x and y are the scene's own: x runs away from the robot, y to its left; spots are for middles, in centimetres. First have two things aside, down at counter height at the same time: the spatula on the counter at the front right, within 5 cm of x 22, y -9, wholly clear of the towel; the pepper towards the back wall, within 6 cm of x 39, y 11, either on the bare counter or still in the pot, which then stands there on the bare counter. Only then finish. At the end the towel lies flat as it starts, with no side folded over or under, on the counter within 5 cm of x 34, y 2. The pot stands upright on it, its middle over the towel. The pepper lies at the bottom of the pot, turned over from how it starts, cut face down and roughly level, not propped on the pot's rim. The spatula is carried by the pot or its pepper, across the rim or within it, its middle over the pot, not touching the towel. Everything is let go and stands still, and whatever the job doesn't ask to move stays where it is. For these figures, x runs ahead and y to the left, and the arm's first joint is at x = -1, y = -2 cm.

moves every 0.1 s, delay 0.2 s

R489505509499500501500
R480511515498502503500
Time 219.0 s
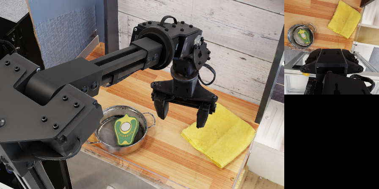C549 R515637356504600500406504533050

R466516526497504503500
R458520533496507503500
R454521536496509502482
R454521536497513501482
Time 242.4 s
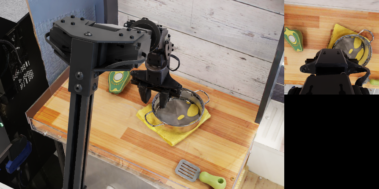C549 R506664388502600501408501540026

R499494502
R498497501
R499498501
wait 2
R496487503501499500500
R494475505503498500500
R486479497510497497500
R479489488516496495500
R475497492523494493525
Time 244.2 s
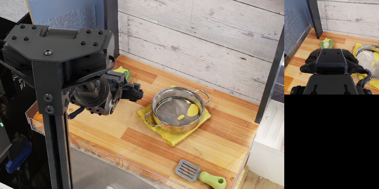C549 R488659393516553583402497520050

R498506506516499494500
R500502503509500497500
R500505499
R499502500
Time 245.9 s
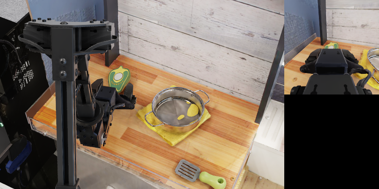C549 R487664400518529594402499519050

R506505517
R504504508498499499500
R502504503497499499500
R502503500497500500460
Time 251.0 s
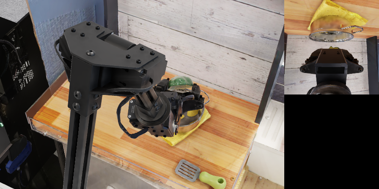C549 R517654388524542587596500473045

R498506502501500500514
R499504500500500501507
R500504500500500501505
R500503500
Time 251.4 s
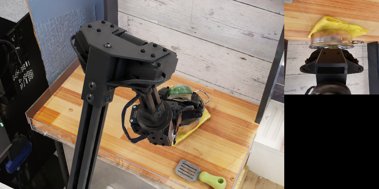C549 R518658388526542587596500472049

R500504500
R500503500
R500503500
hold
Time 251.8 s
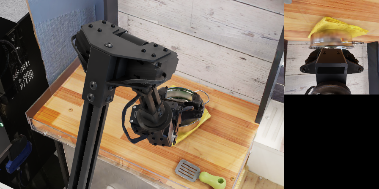C549 R518658388525542587596500472050

hold
hold
hold
hold
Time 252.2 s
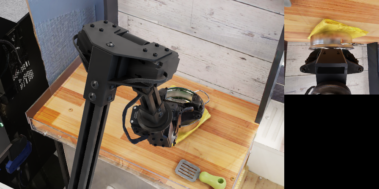C549 R518659388525542587596500472050

R499485496500502501500
R498469493501504502500
R502469486498512507500
R504481478494518513500
R509492471492525519488
R512496467491528521488
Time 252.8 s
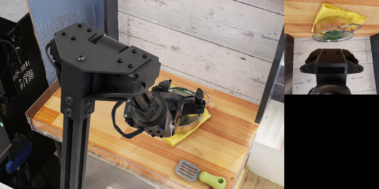C549 R519651384532547583592507461050

R512497468492530522494
R511497470494530521500
R511497471495531520500
R512497472496532520500
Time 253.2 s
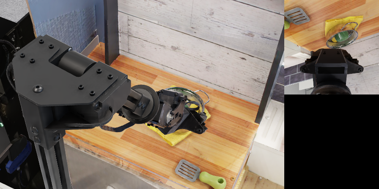C549 R522653370540573555559525424039

R510500473494531520500
R509504472493532521500
R508506474493532521500
R507508475493532522500
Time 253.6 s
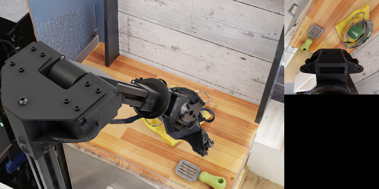C549 R527654359535589529511527404039

R503512480492527521500
R500514484492524520500
R496513489493519518500
R493511492493515516500
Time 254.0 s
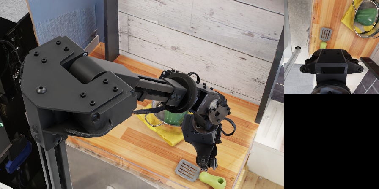C549 R529658351515599508466512407039

R494506495495509510500
R499502499499503503500
R500500499
hold
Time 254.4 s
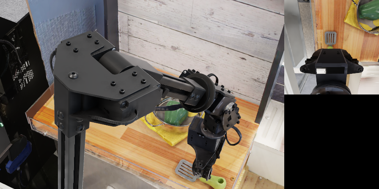C549 R527661349502600500454501411039

R499500498
hold
hold
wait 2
R498505497499502501500
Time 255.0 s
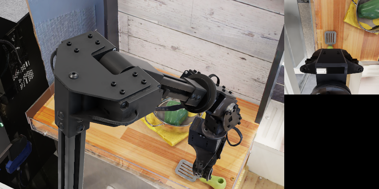C549 R528661349502600501453501412039

R499510496499504502500
R498518496499504502500
R498523497499503501500
R499519499
R501514500501501499500
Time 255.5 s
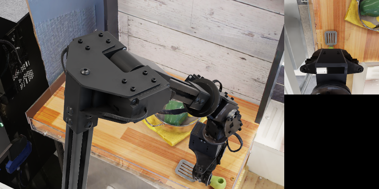C549 R528666348500600499450499414039

R502507501502501498461
R499503499500500499461
R499502499500500499477
R499501499500500500483
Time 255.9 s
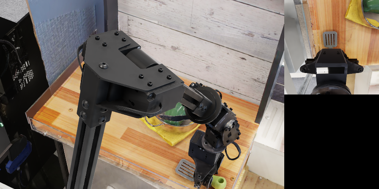C549 R528669349500600500448500414021

R500501499500500500483
R499502499500500500483
hold
hold
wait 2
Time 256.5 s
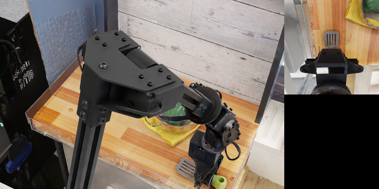C549 R528669349501600501448501414018

R502485504501498497490
R504470508502497495490
R501459524501496494490
R500452538500494492490
R495469552498493493490
R491486557495495495490
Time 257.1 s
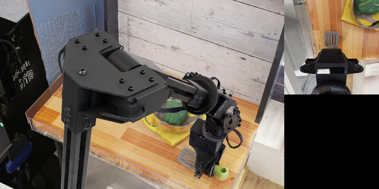C549 R528661352504600500447502415018

R490497558494496496490
R491505558494498495490
R493511536495500496490
R495517514495500498490
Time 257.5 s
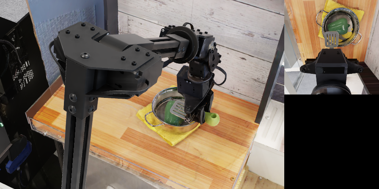C549 R525655377512599496449503414018

R499514504496501498490
R501509503
R502502503501500498515
R502500503501500498515
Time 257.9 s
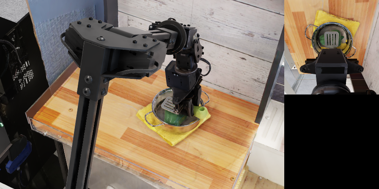C549 R523661380513599490449498414018

R501499501499499499512
R501498502
R501498501
R501498501
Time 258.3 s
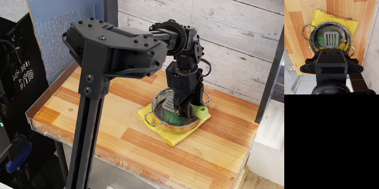C549 R523662381514599491448500414031

R501498501
R501498501
hold
hold
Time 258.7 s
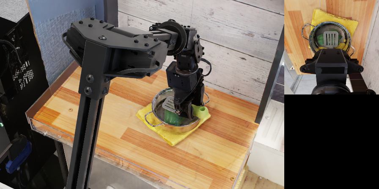C549 R523661381515598491449500414031

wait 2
R502485503502500499500
R503469506504499498500
R501461505503499499519
R500455504504500499519
R499464500502500500510
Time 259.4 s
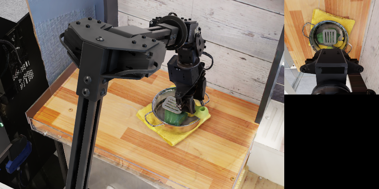C549 R524654382516598492448501414040

R496473497499499502500
R496485498
R498493500
R498496500
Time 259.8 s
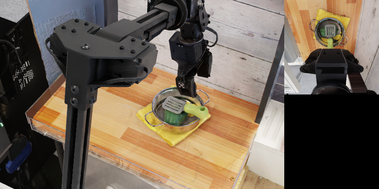C549 R524644381516598491449500414050

R498497501
R498497501
R497497501
R499497500
R499498500
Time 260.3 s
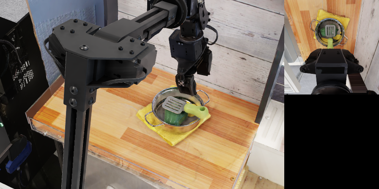C549 R524643381516598491449501414050

hold
hold
hold
hold
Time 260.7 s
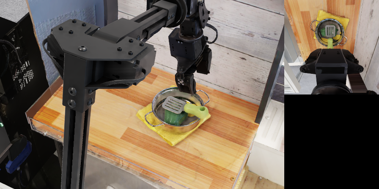C549 R524642381516598492449501414050

hold
hold
hold
hold
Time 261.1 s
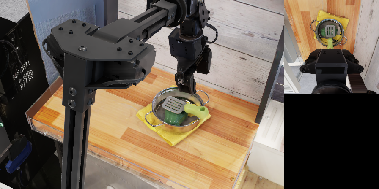C549 R524642381516598492449501414050

hold
hold
hold
hold
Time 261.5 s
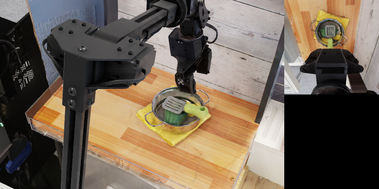C549 R524642381516598492449501414050

hold
hold
hold
hold
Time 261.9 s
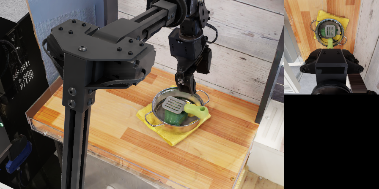C549 R524642381516598492449501414050

done
